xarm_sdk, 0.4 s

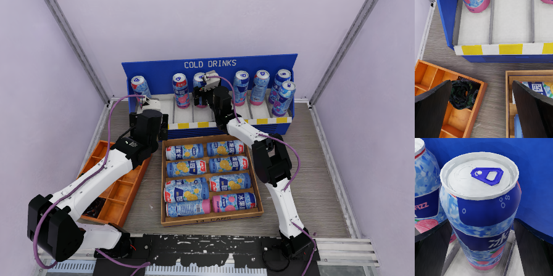R 621 27 216, 88 48 1, 48 -88 0, 77. L 388 221 238, 87 24 -43, 15 -96 -24, 79. Camera -95 -21 892, 56 2 -83, 1 -100 -2
right.set_servo_cartesian([621.3, 26.9, 216.4, 37.8, -89.6, 170.6])
right.set_gripper_position(728)
left.set_servo_cartesian([388.1, 220.9, 238.2, -150.5, -60.5, -17.3])
left.set_gripper_position(744)

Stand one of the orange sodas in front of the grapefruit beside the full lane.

right.set_servo_cartesian([583.7, 6.3, 163.7, 188.9, -80.0, 18.9])
right.set_gripper_position(752)
left.set_servo_cartesian([359.6, 184.4, 221.2, -151.9, -48.9, -26.6])
left.set_gripper_position(757)
